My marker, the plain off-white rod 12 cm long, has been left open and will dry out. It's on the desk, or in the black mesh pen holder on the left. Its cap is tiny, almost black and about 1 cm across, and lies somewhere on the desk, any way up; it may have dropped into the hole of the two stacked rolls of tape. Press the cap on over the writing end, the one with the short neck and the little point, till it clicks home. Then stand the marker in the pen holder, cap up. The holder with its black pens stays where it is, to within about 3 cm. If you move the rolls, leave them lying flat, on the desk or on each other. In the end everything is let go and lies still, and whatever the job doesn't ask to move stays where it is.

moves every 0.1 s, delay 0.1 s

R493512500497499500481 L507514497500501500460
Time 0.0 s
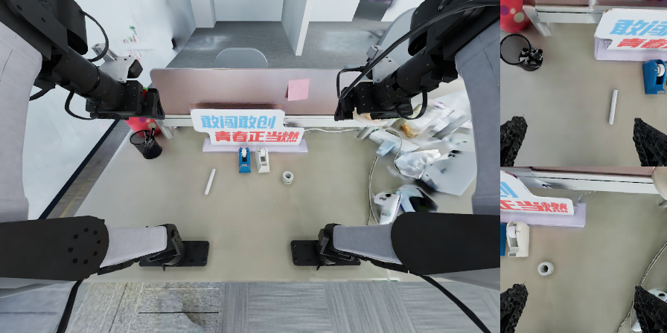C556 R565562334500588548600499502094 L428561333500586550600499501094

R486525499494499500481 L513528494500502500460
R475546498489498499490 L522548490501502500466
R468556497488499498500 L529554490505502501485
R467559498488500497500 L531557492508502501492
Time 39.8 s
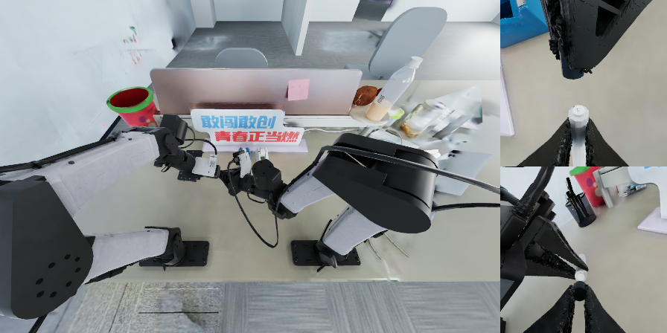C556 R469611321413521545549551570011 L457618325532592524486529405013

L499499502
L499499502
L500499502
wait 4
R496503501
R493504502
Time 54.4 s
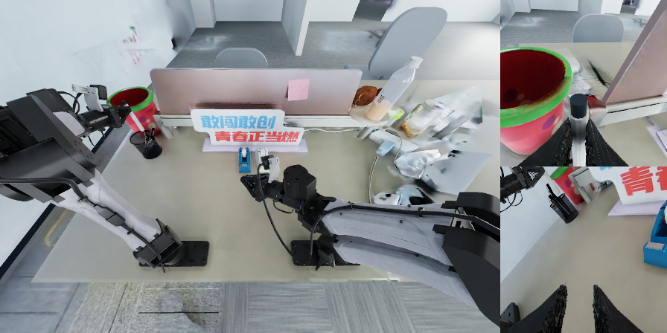C556 R491609315419528551557560557026 L381586378528527592596492474013

hold
hold
L500502500
L501513501
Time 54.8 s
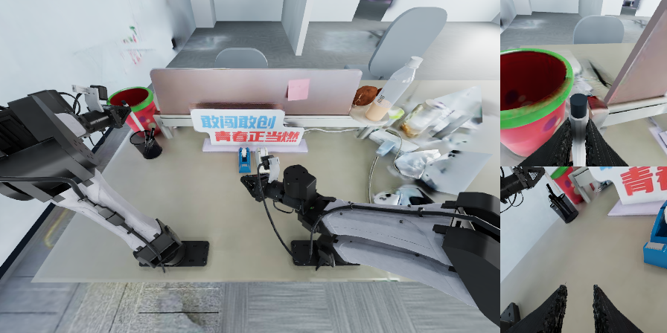C556 R491609315419528551557560557026 L381586378527526593596493474013

L502523501
L503530502
L503532502
L501527502
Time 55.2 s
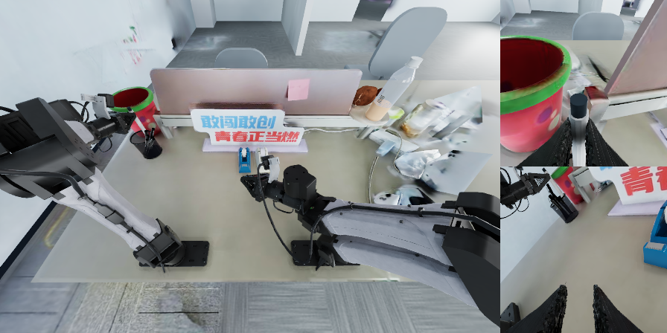C556 R491609315419528551557560557026 L382594378528526592596491474013

L500522502
L498513502502499502490
L498510501
L498509501
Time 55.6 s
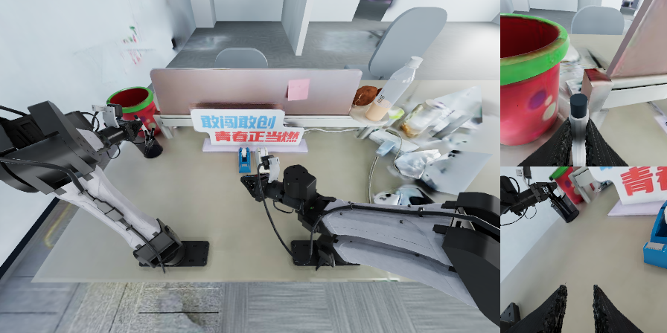C556 R491609315419528551557560557026 L383602378528526592596490473013

L499511500
L499510500
L499509500
L498508500
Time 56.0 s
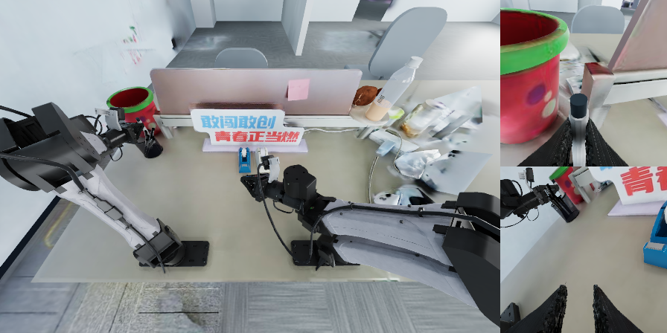C556 R491609315419528551557560557026 L383604378528525593596491473013

L499509500
L499511500
L499510500
L499507500
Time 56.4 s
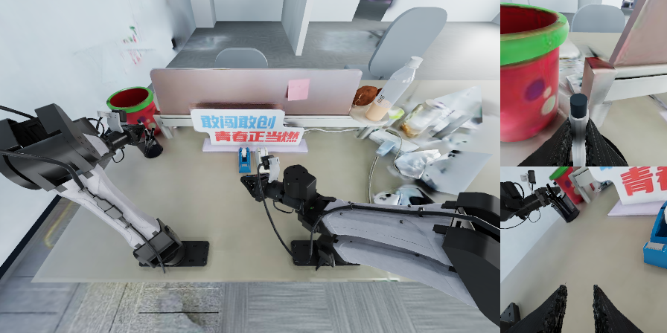C556 R491609315419528551557560557026 L383607378528525593596492473013

L499504500
L499502500
L499502500
L499503500
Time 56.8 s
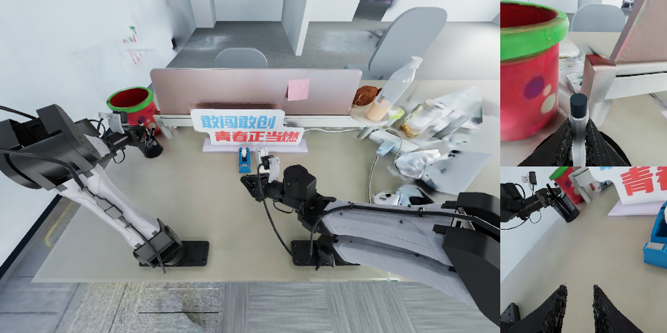C556 R491609315419528551557560557026 L383607378528525593596492473013

L499503500
L498502500
L498502500
hold
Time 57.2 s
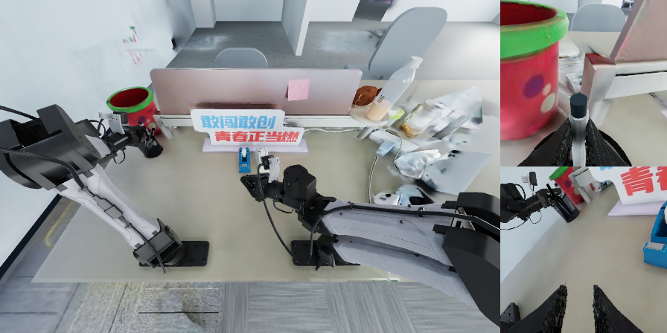C556 R491609315419528551557560557026 L383608378528525593596492473013

hold
L499501500500499501514
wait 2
L498500500500499500491
L499500500500500500491
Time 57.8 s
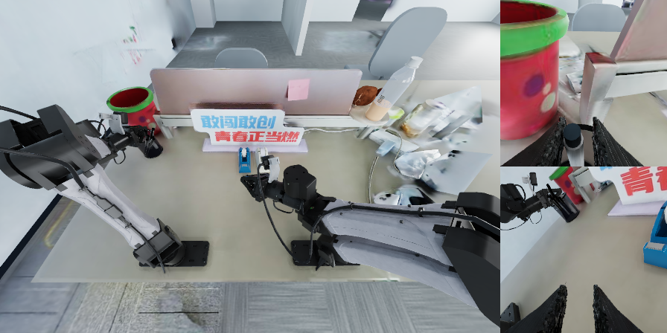C556 R491609315419528551557560557026 L383608378527525593596492474024

L499500500500500500494
hold
hold
hold
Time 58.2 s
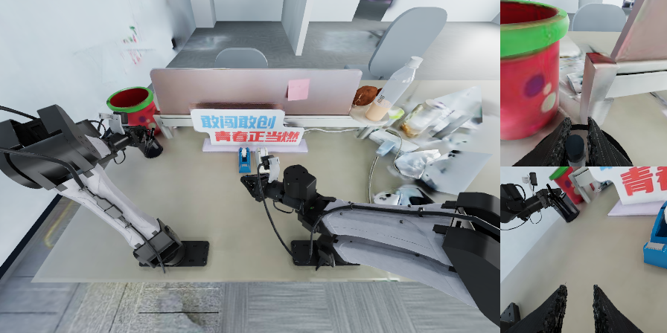C556 R491609315419528551557560557026 L383608378527525593596492474017

L498498497500500500513
L498496495500500500513
L496490488500500500507
L496483483
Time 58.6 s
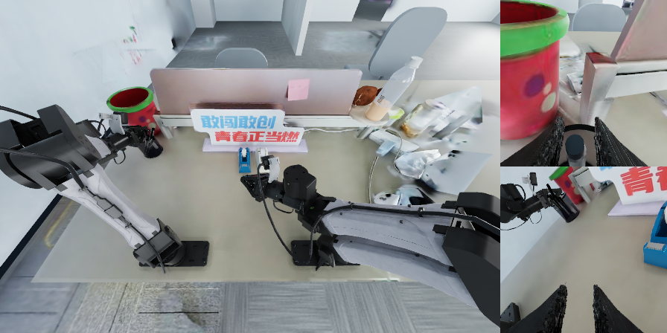C556 R491609315419528551557560557026 L383608378527525593596492474029

L493470470
L491455459
L492444452502503501500
L496444451501504500500
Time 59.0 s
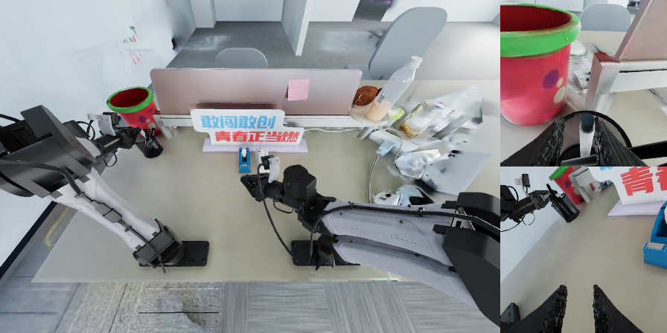C556 R491609315419528551557560557026 L378603370524526594597492478029

L504462465500506498500
L509476480500506498500
L512483491501506498500
L510483494502505499500
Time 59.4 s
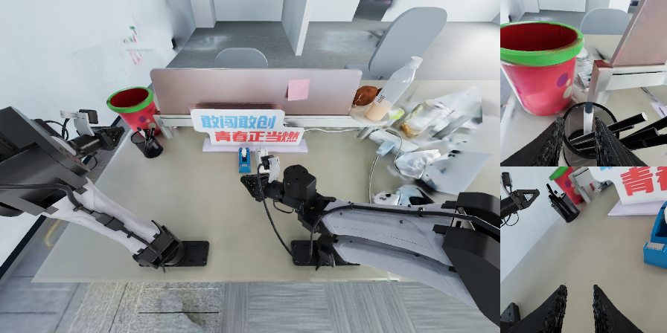C556 R491609315419528551557560557026 L375595361523527594597492478029

L509481495503505500500
L509481496503505500500
L507481497503504501500
L504484498502503501500
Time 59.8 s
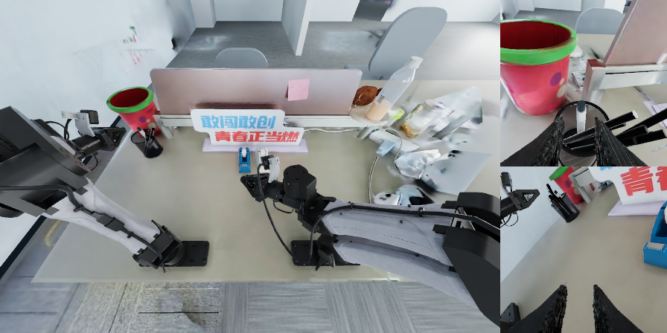C556 R491609315419528551557560557026 L377594360526526593596491475029

L502490499
L501498500
L500503500
L499503500
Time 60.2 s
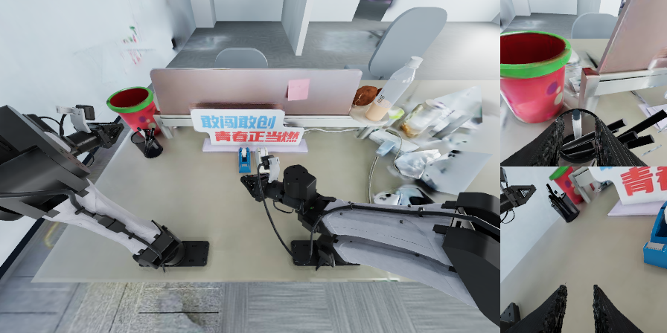C556 R491609315419528551557560557026 L378590360528525593596492473029

L499502500
L499502500
L499502500
L499502500
